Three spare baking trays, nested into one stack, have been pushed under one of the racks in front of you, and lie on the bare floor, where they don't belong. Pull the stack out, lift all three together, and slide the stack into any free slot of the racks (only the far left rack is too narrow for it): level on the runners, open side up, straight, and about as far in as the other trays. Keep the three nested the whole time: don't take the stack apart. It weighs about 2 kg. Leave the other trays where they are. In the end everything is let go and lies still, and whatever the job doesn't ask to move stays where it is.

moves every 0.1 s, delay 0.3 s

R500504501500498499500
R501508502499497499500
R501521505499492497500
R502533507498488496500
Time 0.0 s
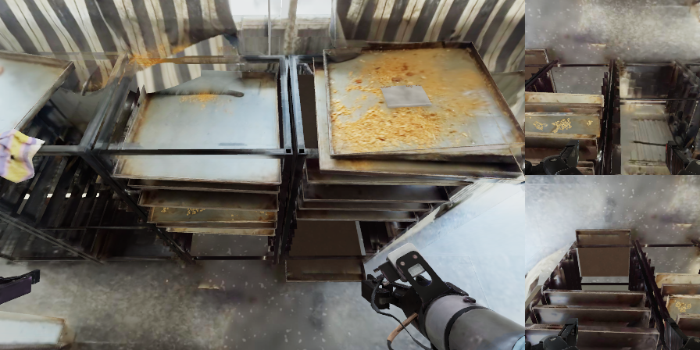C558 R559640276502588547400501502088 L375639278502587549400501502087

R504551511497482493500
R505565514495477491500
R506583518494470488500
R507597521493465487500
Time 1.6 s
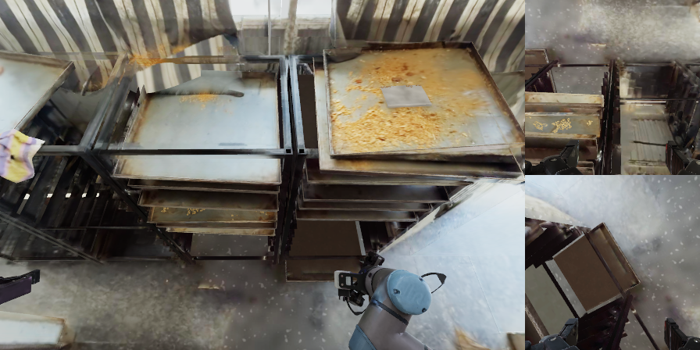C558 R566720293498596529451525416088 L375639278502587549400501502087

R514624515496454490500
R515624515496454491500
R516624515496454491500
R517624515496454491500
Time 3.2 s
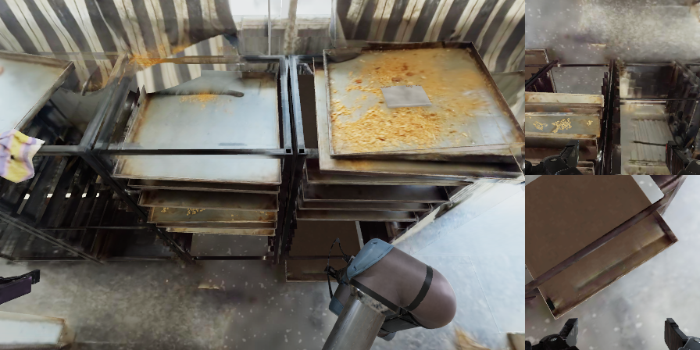C558 R581836312500599512586507449088 L375639278502587549400501502087

R504596533495472498500
R504592533495472498500
R503581530496475498500
R502571526497478498500
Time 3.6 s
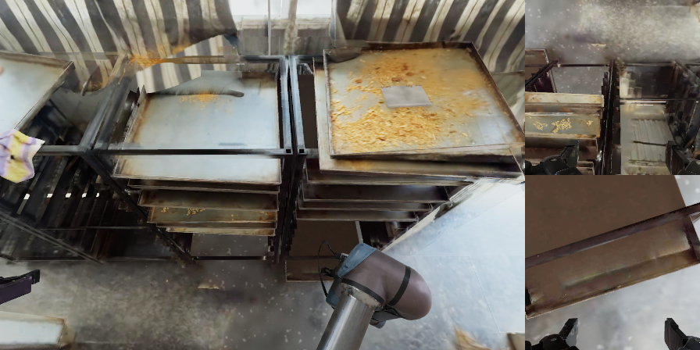C558 R583860319499600509596503472088 L375639278502587549400501502087

R501554520497484499500
R501541515498488499500
R500527509498492500500
R500516505499495500500
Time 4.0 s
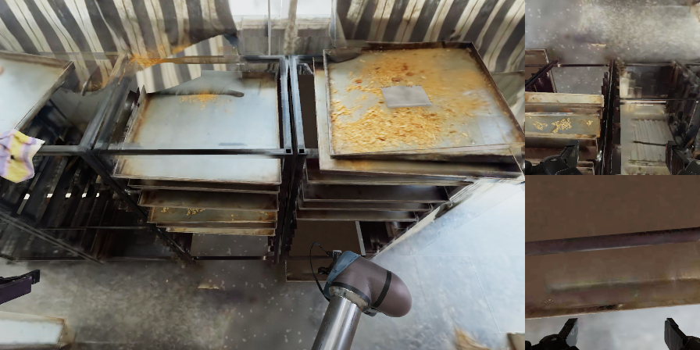C558 R584880327500600505600501493088 L375639278502587549400501502087

R499509502
R499505500
R499503499
R499502499
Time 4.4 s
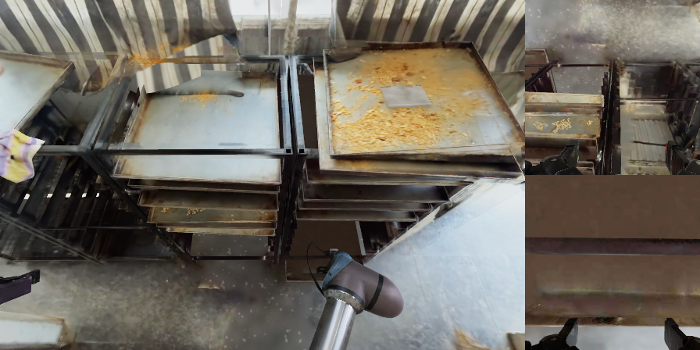C558 R585887330500600504600500500088 L375639278502587549400501502087

R499502499
hold
hold
hold
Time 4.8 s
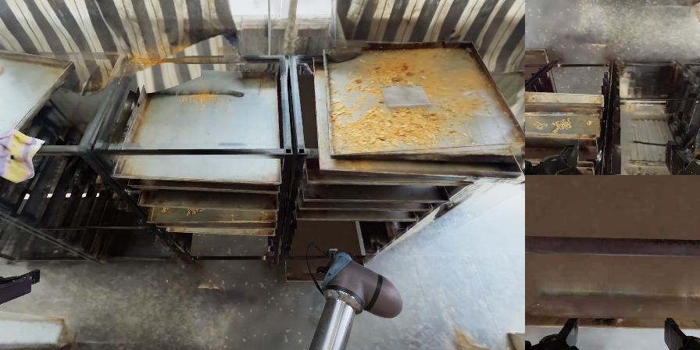C558 R585888330500600504600500501088 L375639278502587549400501502087

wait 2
R500503500
R500507501
R500518502
R500528502
R500536503
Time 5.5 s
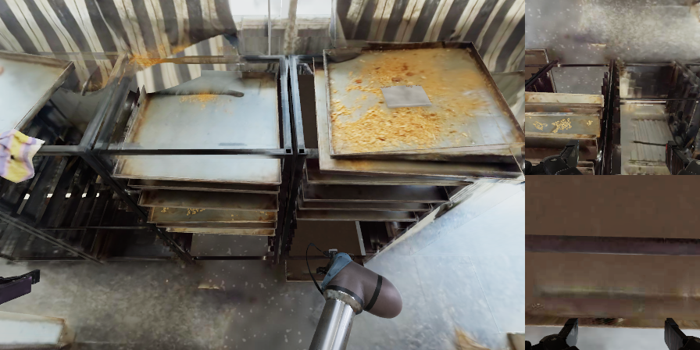C558 R584889329500600503600500502088 L375639278502587549400501502087

R500542503
R500541502
R500539502
R500536501
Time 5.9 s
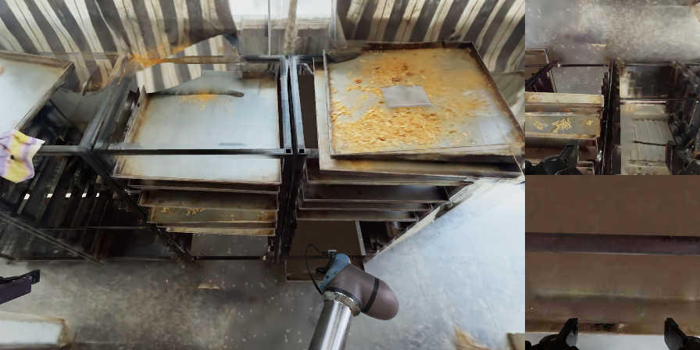C558 R584895330500600503600500502088 L375639278502587549400501502087

R500534501
R500527497
R500521494
R500514488
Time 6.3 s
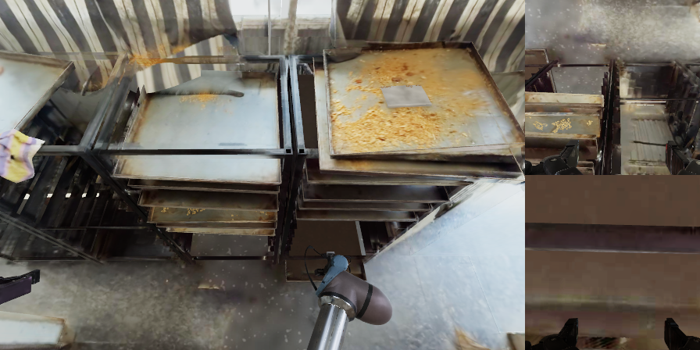C558 R584904331500600503600500502088 L375639278502587549400501502087

R501508483
R501504477
R501502471
R500501460
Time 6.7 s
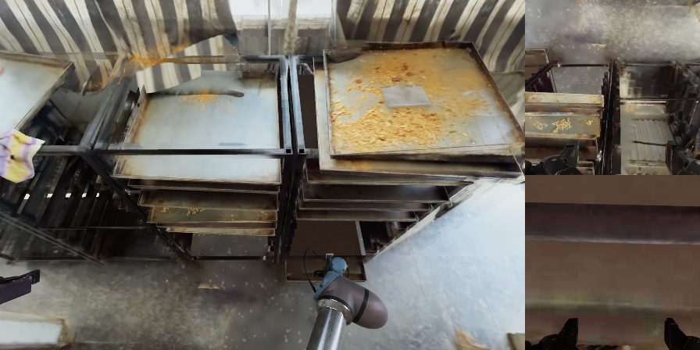C558 R584909330500600503600500502088 L375639278502587549400501502087

R501499451
R502499443
R501498436
R501498432
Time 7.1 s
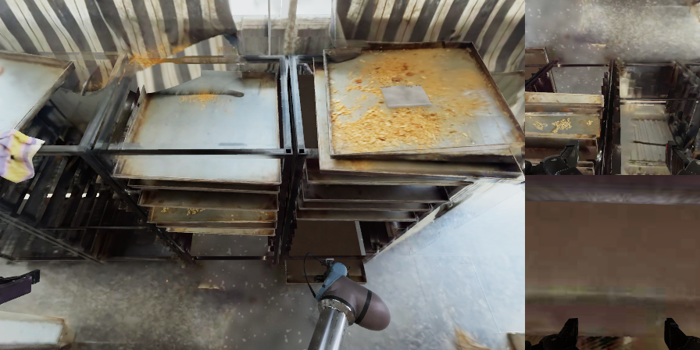C558 R584911322500600503600500502088 L375639278502587549400501502087

R501498429
R501498428
R501498428499501500500
R501498428
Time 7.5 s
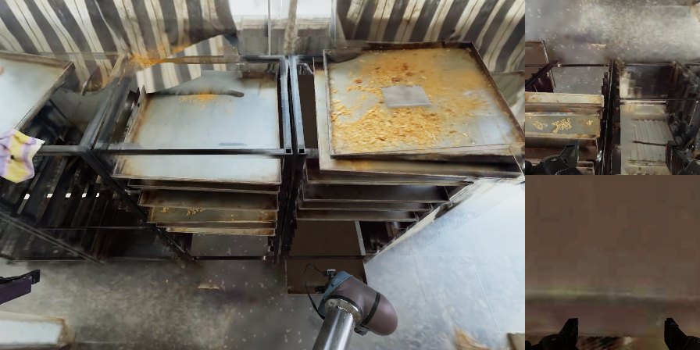C558 R584911307500600503600500502088 L375639278502587549400501502087

R500499426
R500500425
R500500425
R499500425
